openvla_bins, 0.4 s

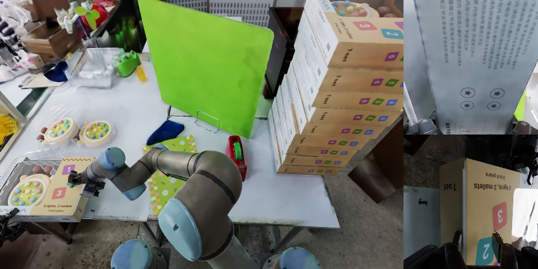R -502 215 945, -69 44 57, -72 -46 -52, 46. L -719 319 928, 53 -67 52, -3 -63 -78, 77. Camera 997, -2 -63 -78

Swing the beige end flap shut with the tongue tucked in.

125 128 128 128 128 128 132 128 128 128 128 128 128 107
